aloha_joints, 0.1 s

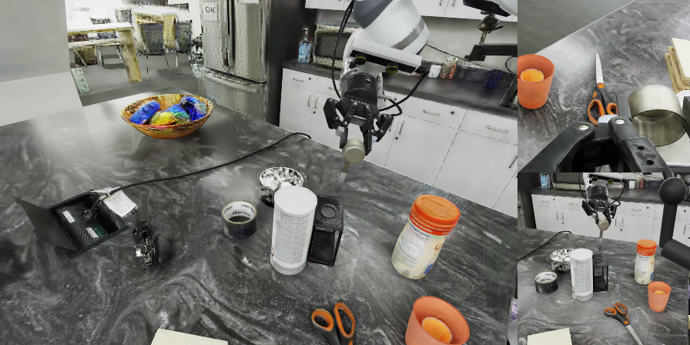R joints -3 7 -17 -110 52 70 34, 464 68 252, -29 87 -39, 90 38 20, 41. Camera 373 558 492, 44 -71 -55, -84 -54 2
[-0.049, 0.123, -0.304, -1.920, 0.899, 1.230, 0.596, 0.47]

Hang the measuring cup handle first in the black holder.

[-0.029, 0.127, -0.282, -1.968, 0.999, 1.272, 0.671, 0.01]
